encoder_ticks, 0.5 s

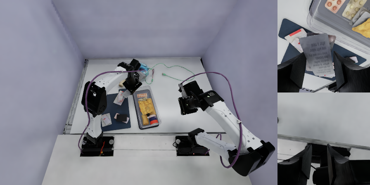R joints 22 57 54 -69 3 10, 154 -244 152, 29 6 -96, 21 -98 0, 29. L joints -32 114 98 -63 3 18, 339 98 107, 13 -15 -98, -76 -65 0, 50. Camera -114 37 846, 51 0 -86, 0 -100 0
2304,2702,2659,1262,2085,2160,29,1687,3350,3169,1336,2086,2248,50

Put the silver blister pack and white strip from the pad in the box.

2304,2702,2659,1262,2085,2160,28,1614,3458,3355,1250,2125,2389,37
